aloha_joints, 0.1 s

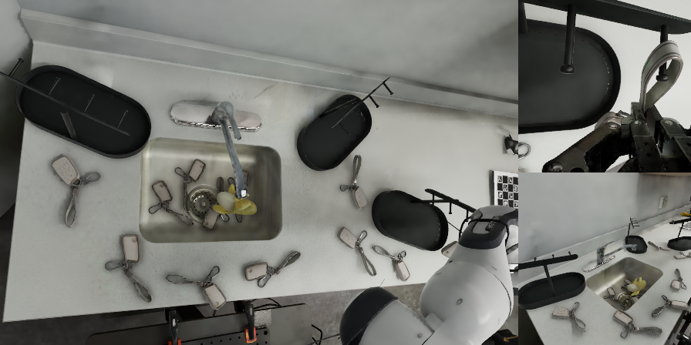R joints -24 56 -54 -82 57 141 103, 362 -743 308, 14 -45 -88, -28 -87 40, 9. Camera 441 204 1018, 15 -36 -92, -4 -93 36
[-0.411, 0.975, -0.947, -1.439, 0.987, 2.454, 1.794, 0.10]

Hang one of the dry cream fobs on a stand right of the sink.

[-0.430, 1.006, -0.940, -1.394, 0.982, 2.451, 1.814, 0.34]
